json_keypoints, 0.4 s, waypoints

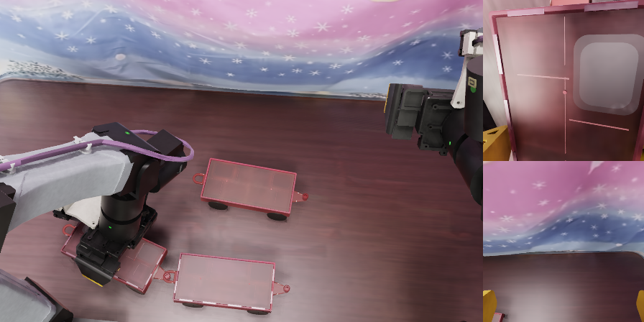R 277 -223 321, 84 -2 -54, -1 -100 2, 93. L 135 206 37, -24 24 -94, 89 -32 -31, 70. Camera -79 -12 827, 44 4 -90, 9 -100 0
{"right": {"points": [176.1, -220.6, 386.3, 277.4, -166.2, 320.2, 276.4, -279.2, 322.3]}, "left": {"points": [163.6, 177.5, 149.4, 175.0, 191.5, 22.4, 94.3, 220.9, 50.6]}}

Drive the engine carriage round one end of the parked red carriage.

{"right": {"points": [179.1, -222.0, 375.0, 271.4, -169.9, 295.2, 279.0, -281.6, 311.1]}, "left": {"points": [197.6, 229.0, 148.6, 211.2, 240.9, 22.4, 146.4, 290.8, 49.4]}}
